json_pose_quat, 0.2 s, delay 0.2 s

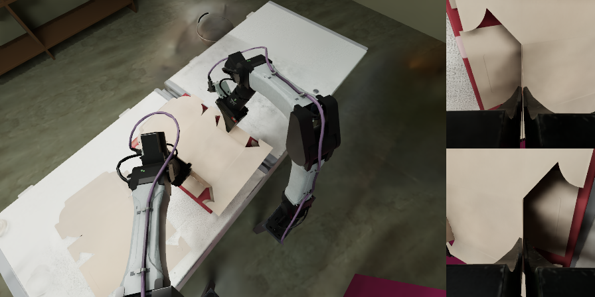R 344 -274 125, 24 41 -88, 5 -91 -41, 2. L 330 -68 119, 27 -39 -88, 7 -90 42, 2. Camera 90 18 777, 29 -31 -91, -72 -69 0
{"right": {"position": [0.344, -0.274, 0.125], "rotation": [0.214, -0.969, 0.002, -0.125], "gripper": 0.002}, "left": {"position": [0.330, -0.068, 0.119], "rotation": [0.210, 0.968, 0.063, 0.125], "gripper": 0.002}}

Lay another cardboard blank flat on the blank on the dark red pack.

{"right": {"position": [0.356, -0.276, 0.117], "rotation": [0.223, -0.966, -0.008, -0.132], "gripper": 0.000}, "left": {"position": [0.332, -0.069, 0.112], "rotation": [0.203, 0.968, 0.072, 0.127], "gripper": 0.000}}
